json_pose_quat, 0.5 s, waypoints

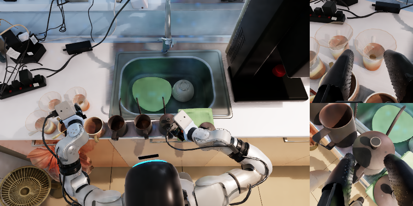R 260 -93 128, 60 49 -63, 62 -79 -2, 38. L 372 296 177, 85 35 -39, 38 -92 0, 37. Camera 11 -5 862, 44 -4 -90, -14 -99 -3
{"right": {"position": [0.260, -0.093, 0.128], "rotation": [0.149, -0.855, -0.291, -0.402], "gripper": 0.038}, "left": {"position": [0.372, 0.296, 0.177], "rotation": [0.108, -0.819, -0.161, -0.540], "gripper": 0.037}}

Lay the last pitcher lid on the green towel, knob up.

{"right": {"position": [0.267, -0.097, 0.134], "rotation": [0.146, -0.854, -0.284, -0.412]}, "left": {"gripper": 0.038}}
